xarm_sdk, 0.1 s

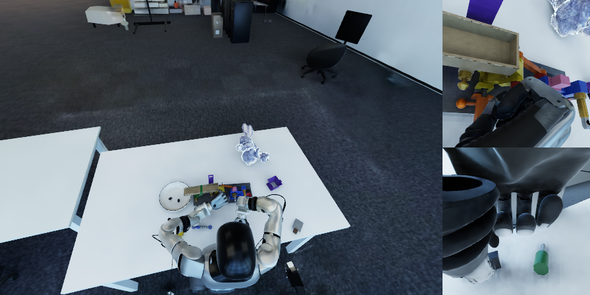R 144 -93 22, -17 -32 -93, 94 -32 -7, 21, tips 7 -80 134, 6 -113 132, 13 -77 86, 27 -80 86, 39 -82 70. L 347 5 68, 71 -31 -63, 5 -87 50, 15, tips 9 79 132, 5 107 131, 10 78 86, 25 81 82, 38 84 71. Camera -129 50 1011, 66 -4 -75, -4 -100 2
right.set_servo_cartesian([143.7, -92.8, 21.7, -176.0, 20.8, 72.5])
right.set_gripper_position(205)
right.move_thumb(6.7, -79.7, 133.8)
right.move_index(6.2, -113.0, 132.1)
right.move_middle(12.9, -76.6, 86.4)
right.move_ring(27.5, -79.5, 86.2)
right.move_little(39.4, -82.3, 70.1)
left.set_servo_cartesian([347.0, 4.6, 67.7, 141.5, -37.0, 29.2])
left.set_gripper_position(160)
left.move_thumb(9.3, 78.5, 131.7)
left.move_index(4.9, 106.7, 131.0)
left.move_middle(10.3, 78.0, 85.5)
left.move_ring(24.6, 80.7, 81.6)
left.move_little(38.2, 84.0, 70.9)

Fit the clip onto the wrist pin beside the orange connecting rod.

right.set_servo_cartesian([142.0, -96.2, 12.7, -175.9, 21.1, 72.5])
right.set_gripper_position(186)
right.move_thumb(6.8, -80.2, 133.6)
right.move_index(6.3, -112.5, 131.9)
right.move_middle(12.9, -76.6, 86.3)
right.move_ring(27.5, -79.5, 86.3)
left.set_gripper_position(0)
left.move_thumb(9.2, 78.1, 131.9)
left.move_middle(10.2, 78.0, 85.4)
left.move_little(38.2, 84.0, 70.8)
